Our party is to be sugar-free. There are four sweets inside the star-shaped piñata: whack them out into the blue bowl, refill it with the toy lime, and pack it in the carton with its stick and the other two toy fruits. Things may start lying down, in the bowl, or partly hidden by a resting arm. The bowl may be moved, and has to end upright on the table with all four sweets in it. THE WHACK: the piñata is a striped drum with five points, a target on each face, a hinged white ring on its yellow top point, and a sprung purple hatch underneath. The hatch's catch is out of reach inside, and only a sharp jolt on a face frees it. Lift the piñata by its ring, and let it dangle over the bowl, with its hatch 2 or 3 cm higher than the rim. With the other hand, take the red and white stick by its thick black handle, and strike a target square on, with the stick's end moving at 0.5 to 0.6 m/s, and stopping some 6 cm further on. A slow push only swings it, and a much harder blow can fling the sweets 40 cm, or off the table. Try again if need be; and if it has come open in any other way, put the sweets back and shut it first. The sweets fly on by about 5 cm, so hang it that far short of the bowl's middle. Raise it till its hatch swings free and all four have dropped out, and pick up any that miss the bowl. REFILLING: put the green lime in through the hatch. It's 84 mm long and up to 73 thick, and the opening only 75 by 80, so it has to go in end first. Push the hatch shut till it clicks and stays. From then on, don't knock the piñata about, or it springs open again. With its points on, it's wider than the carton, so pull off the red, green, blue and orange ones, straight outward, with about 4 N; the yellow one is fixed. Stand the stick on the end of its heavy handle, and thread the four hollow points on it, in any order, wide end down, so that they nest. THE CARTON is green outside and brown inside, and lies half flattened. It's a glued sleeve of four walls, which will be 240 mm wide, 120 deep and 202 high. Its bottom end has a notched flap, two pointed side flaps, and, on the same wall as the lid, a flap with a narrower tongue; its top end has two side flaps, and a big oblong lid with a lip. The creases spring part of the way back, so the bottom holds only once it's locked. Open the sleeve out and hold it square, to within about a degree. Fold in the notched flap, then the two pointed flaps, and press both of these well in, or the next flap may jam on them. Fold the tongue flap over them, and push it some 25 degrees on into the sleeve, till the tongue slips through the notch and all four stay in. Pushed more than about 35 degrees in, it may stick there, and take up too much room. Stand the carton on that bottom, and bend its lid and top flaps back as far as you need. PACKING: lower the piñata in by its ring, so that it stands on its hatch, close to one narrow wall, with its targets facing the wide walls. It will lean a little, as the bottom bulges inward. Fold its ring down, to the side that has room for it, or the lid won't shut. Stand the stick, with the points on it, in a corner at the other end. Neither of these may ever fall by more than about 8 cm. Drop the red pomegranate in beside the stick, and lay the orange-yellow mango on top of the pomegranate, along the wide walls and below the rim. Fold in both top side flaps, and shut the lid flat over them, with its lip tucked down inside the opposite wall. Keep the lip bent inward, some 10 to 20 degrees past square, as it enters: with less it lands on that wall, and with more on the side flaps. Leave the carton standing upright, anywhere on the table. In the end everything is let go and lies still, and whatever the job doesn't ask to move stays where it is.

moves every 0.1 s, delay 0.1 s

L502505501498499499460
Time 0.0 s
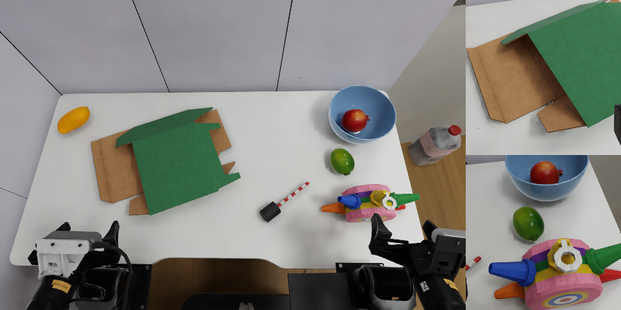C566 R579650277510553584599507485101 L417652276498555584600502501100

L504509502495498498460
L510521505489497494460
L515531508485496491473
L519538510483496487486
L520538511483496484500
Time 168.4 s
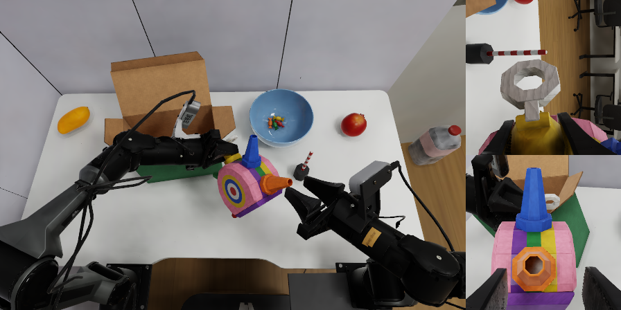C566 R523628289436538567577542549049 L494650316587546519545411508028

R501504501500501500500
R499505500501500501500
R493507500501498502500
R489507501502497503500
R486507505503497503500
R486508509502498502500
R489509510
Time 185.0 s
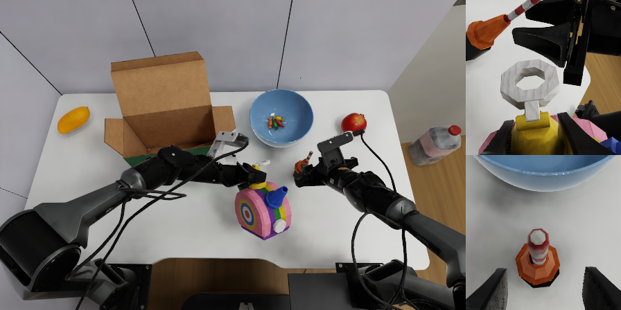C566 R546683321477578559594502534049 L510664306584553508551425459028

R495452457505502514500
R494449458505502516500
R492448458504501518500
R491447457503500520500
R486446459501497520500
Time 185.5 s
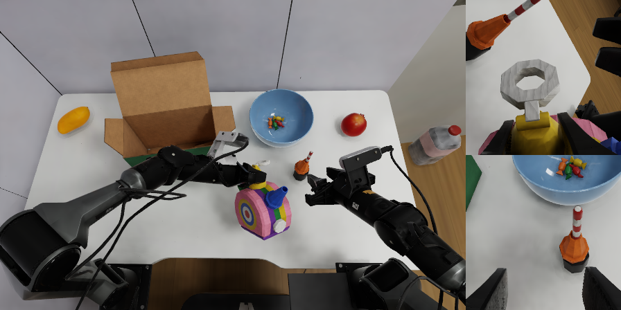C566 R543660306463565566592518534049 L510664306584553508551425459028

R482447459499494519500
R476461465494492512500
R475477473490492505500
R480489483491494501500
R482500490491496496500
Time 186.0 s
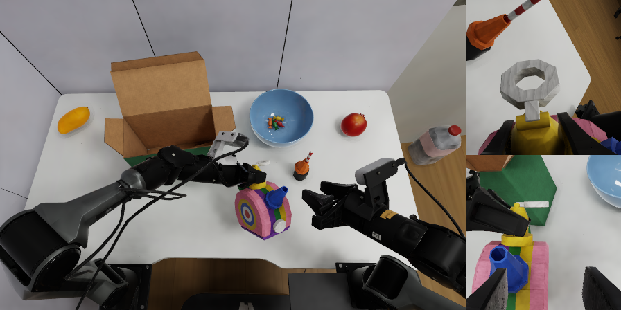C566 R533641291443557559582540540049 L510664306584553508551425459028

R483507494491497493500
R484509497492498492500
R488508498494498493500
R491507499495499494500
R494505499496499496500
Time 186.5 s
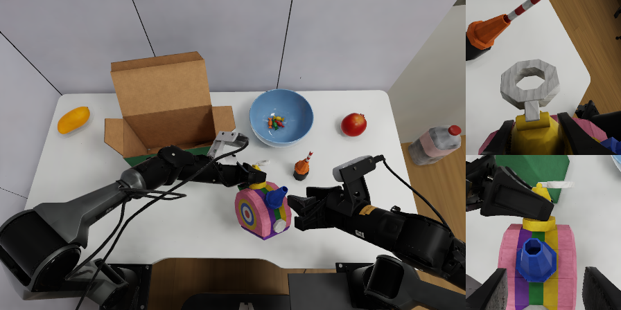C566 R526642289445567549583540539049 L510664306584553508551425459028

R494506498496499496500
R493506498496499496500
R493506498496499495500
R493506497496499496500
R496505497497500497500
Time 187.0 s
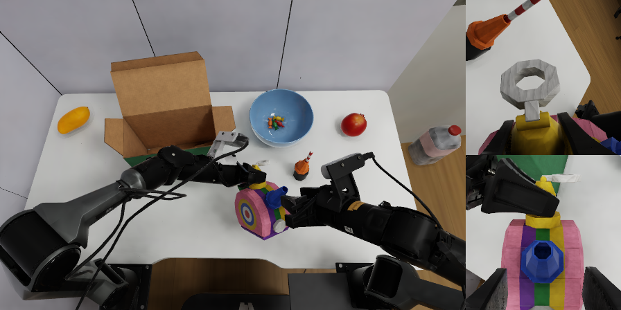C566 R523644289447572546584538538049 L510664306584553508551425459028

R498504498
R500503499
R501503500
R501502500
R501502500
